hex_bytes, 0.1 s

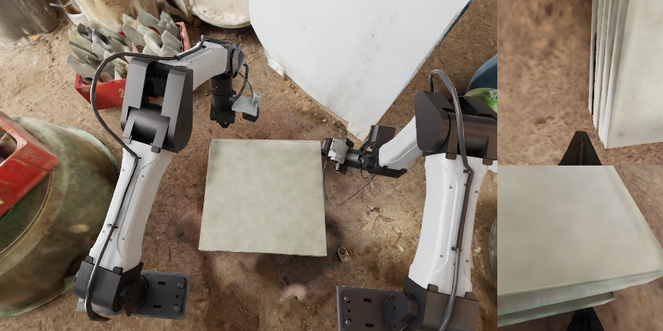R 204 750 357, -73 52 44, 29 -35 89, 0. L -93 667 415, -5 99 -14, -3 -14 -99, 0. Camera 776, -3 92 39, 100 3 0

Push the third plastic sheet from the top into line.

7C77F48007FF7E380BFFF800800800800800800FFF
